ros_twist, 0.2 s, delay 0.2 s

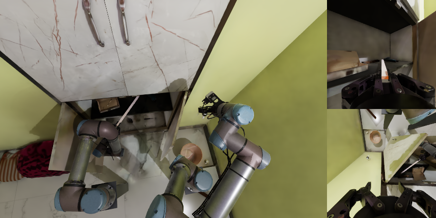R 380 -366 613, 49 1 -87, -2 100 0, 87. L 547 216 34, 79 -61 0, -61 -79 1, 20. Camera 75 6 1399, 38 -14 -92, -16 -98 9

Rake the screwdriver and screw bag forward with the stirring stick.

right_twist: {linear: {x: 0.000, y: 0.000, z: 0.000}, angular: {x: 0.00, y: 0.00, z: 0.00}}
right_gripper: {position: 0.087}
left_twist: {linear: {x: -0.004, y: -0.024, z: 0.070}, angular: {x: 0.41, y: -0.07, z: -0.04}}
left_gripper: {position: 0.000}
